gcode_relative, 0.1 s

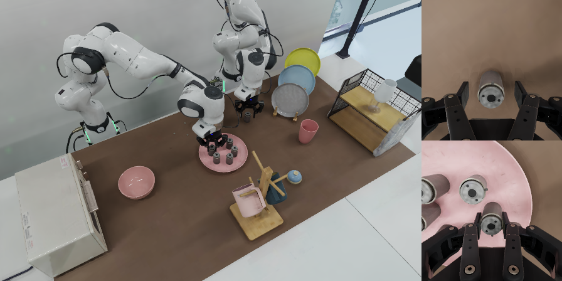R 470 2 46, 0 0 -100, -52 -85 0, 33. L 371 264 39, -1 0 -100, -52 -85 1, 61. Camera 1169 -395 1100, -55 31 -78, 49 87 0

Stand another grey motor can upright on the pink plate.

T1 G91 G1 X0.0 Y0.0 Z0.0 A0.0 B0.0 C0.0 S0.4
T2 G91 G1 X0.0 Y0.0 Z0.0 A0.0 B0.0 C0.0 S62.0
